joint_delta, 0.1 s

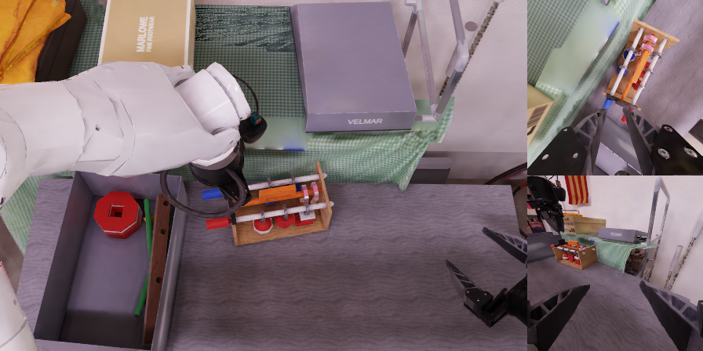R joints -86 12 22 -107 70 -47 14, 321 -323 -3, 75 58 -31, 61 -79 0, 88. L joints -42 -75 56 -101 -126 44 -2, 417 69 49, 11 -6 -99, -81 -58 -6, 33. Camera 24 3 876, 44 0 -90, 1 -100 0

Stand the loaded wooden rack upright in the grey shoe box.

R500500500500500500500501 L537436471572600533395499
